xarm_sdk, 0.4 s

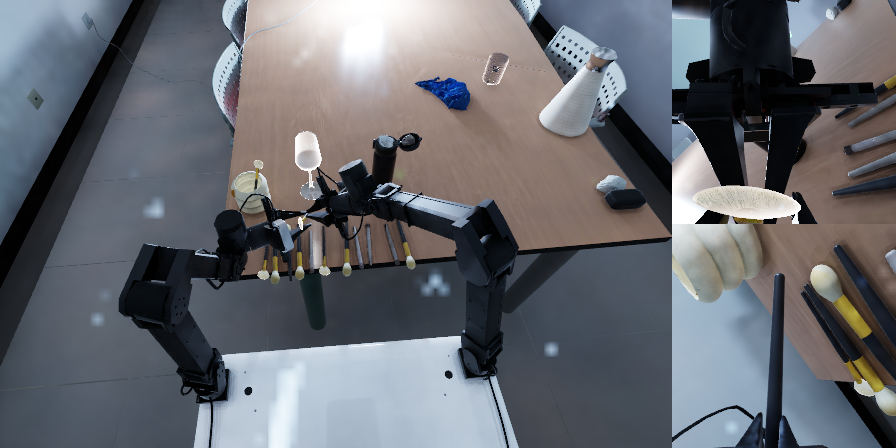R 374 60 141, 26 78 -57, -61 -33 -72, 7. L 342 75 159, 36 -93 -4, -62 -21 -76, 30. Camera -179 22 881, 57 -3 -82, -8 -100 -2
right.set_servo_cartesian([373.9, 60.1, 141.0, -128.1, 22.9, -35.4])
right.set_gripper_position(66)
left.set_servo_cartesian([341.8, 74.7, 159.1, -92.7, -40.6, -157.4])
left.set_gripper_position(291)

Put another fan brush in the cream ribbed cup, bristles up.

right.set_servo_cartesian([373.9, 60.1, 140.9, -128.2, 22.9, -35.4])
right.set_gripper_position(0)
left.set_servo_cartesian([343.1, 74.1, 157.6, -92.7, -40.4, -157.4])
left.set_gripper_position(301)
